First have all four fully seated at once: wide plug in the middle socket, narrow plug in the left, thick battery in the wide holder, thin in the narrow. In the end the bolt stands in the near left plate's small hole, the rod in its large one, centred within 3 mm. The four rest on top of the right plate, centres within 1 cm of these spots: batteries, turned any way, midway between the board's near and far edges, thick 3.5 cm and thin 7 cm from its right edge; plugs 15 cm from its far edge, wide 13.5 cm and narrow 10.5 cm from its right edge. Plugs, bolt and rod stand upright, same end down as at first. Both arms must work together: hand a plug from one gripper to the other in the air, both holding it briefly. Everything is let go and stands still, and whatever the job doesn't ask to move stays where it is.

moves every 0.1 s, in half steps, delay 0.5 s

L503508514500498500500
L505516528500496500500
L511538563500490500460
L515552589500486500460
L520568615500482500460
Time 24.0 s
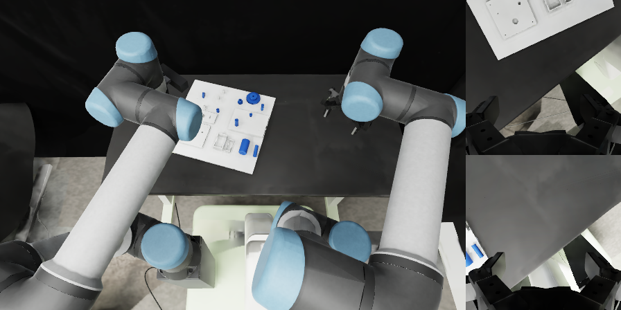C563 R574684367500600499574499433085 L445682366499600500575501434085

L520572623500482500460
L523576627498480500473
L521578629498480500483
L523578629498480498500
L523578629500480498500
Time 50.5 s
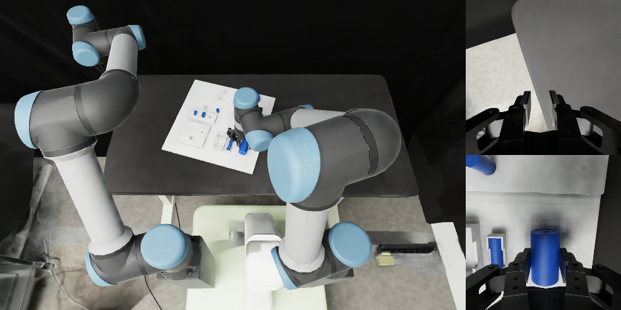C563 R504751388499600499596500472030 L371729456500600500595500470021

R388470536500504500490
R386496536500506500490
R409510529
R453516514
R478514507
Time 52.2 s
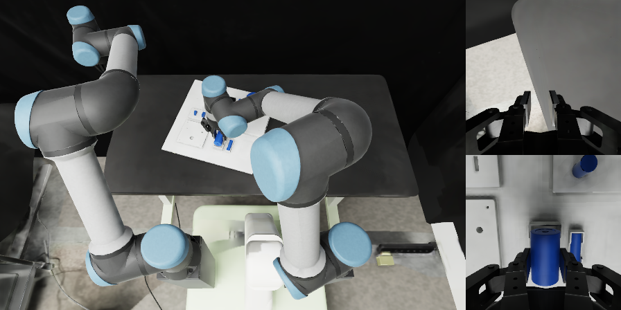C563 R480746395500600499595500470030 L371729456500600500595500470021

R502514500
R502514500
R502512498
R500510498
R500506498
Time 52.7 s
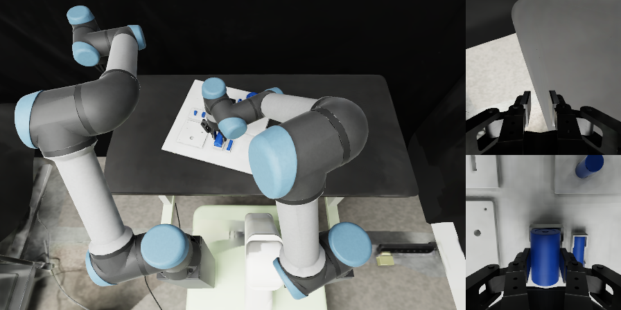C563 R480749395500600500595500470030 L371729456500600500595500470021

R500504500
hold
hold
hold
hold
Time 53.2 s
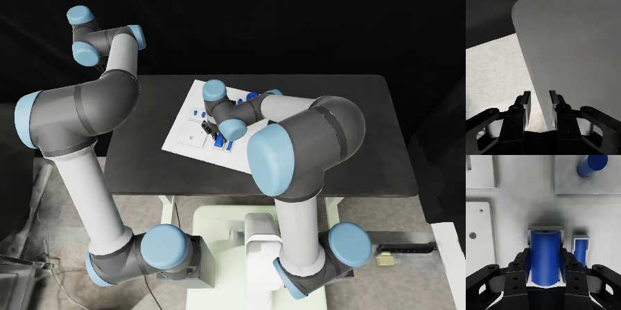C563 R480751395500600500595500470030 L371729456500600500595500470021

R500500500500500500514
R500500500500500500509
R500482500500500500509
R500462500
R515426515
R528402531
R558418569502500500492
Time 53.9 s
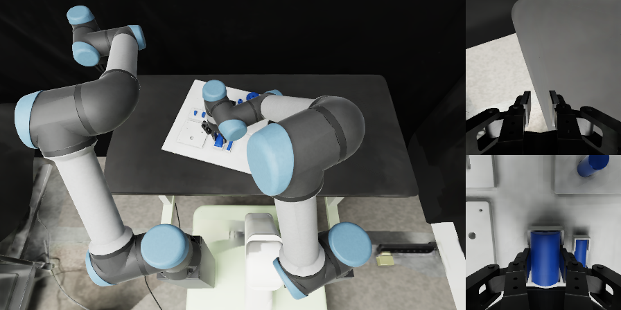C563 R480751395500600499595500470036 L371729456500600500595500470021

R579450592502500500492
R579494594502500500493
R564514573
R534524540
R517518519
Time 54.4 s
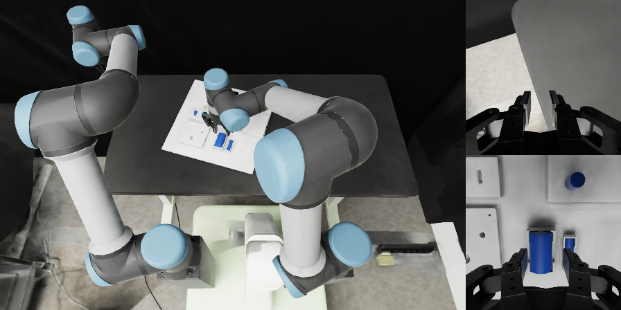C563 R485737400500600499595500470039 L371729456500600500595500470021

R502508504
R502504502
hold
hold
hold
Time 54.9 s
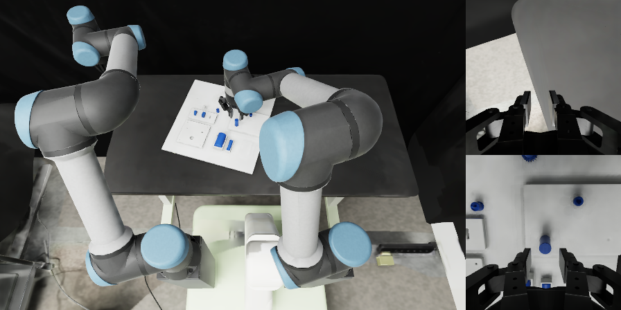C563 R497739414500600500595500470032 L371729456500600500595500470021

hold
R500506500
R500514500
R500528500
R500540500
R500536500
R500528500
R500512498
R500508498
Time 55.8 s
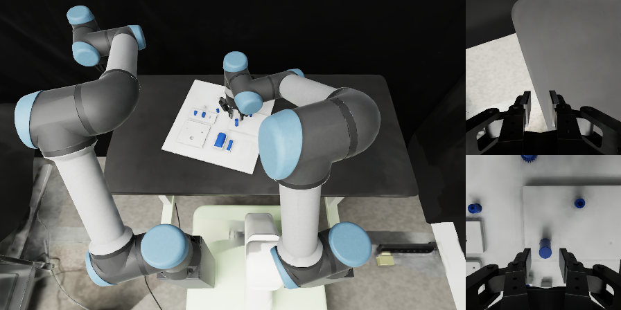C563 R497742415500600500595500470032 L371729456500600500595500470021

hold
hold
hold
hold
R500498500500500500468
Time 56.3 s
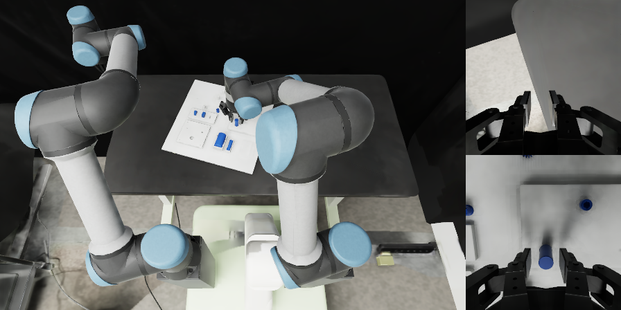C563 R497747415500600500595500470032 L371729456500600500595500470021

R500498500500500500468
R500496500500500500469
R500496500500500500484
R500484500500500500485
R500472500500500500485
R494450498
R488438499
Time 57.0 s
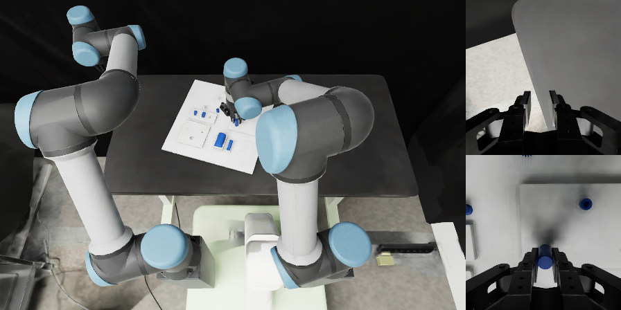C563 R497747415500600500595500470015 L371729456500600500595500470021

R451446489
R421466478
R376484462
R355492455
R341498452
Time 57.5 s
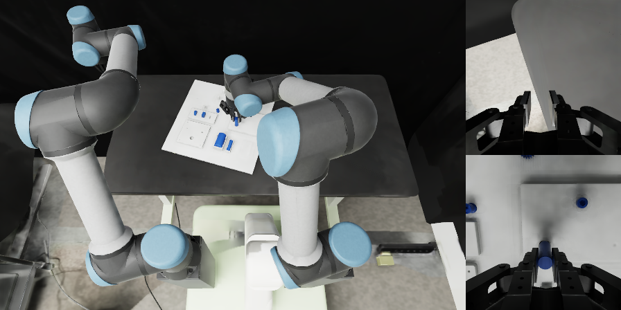C563 R496741414500600499595500470015 L371729456500600500595500470021

R345502454
R376520464
R402536471
R451540485
R476532493
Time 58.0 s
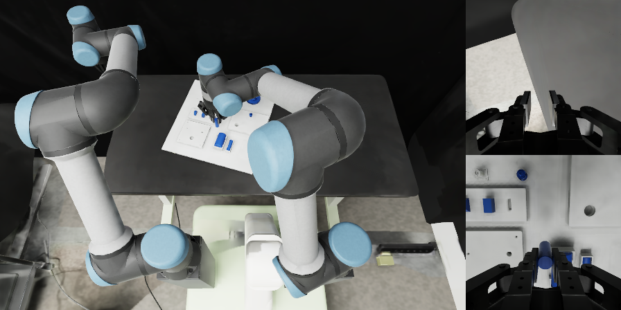C563 R470737406500600500595500470015 L371729456500600500595500470021

R496516500
R496508500
hold
hold
hold
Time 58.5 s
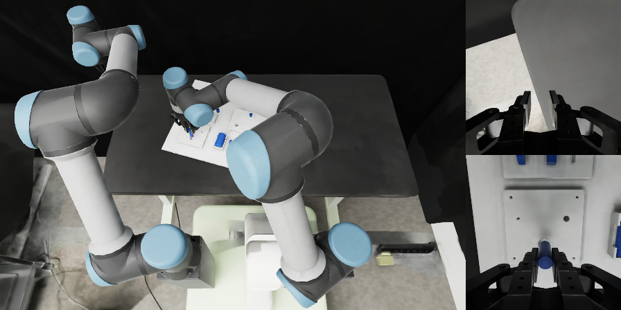C563 R451743401500600500595500470015 L371729456500600500595500470021

hold
R500500498
R500502496
R500502496
R500502498
R500504498
R500504498
R502506498
R502506498
R502506498
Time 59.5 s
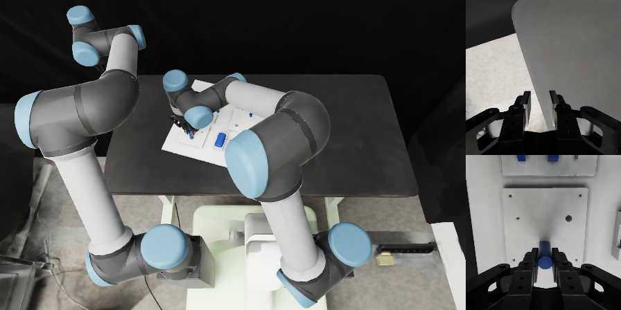C563 R451744400500600500595500470015 L371729456500600500595500470021

R502504500
R502506500
R502506500
R500508500
R500508500
R502510500
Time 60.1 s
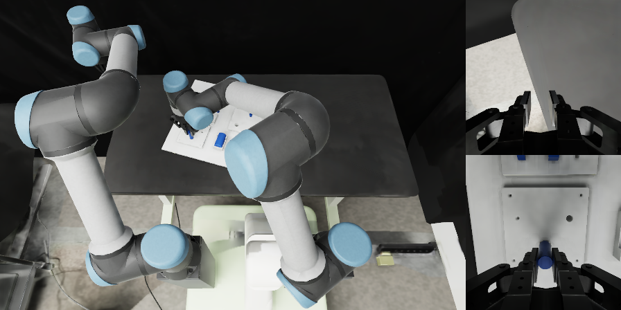C563 R451745400500600500595500470015 L371729456500600500595500470021

R502508500
R500506500
hold
hold
hold
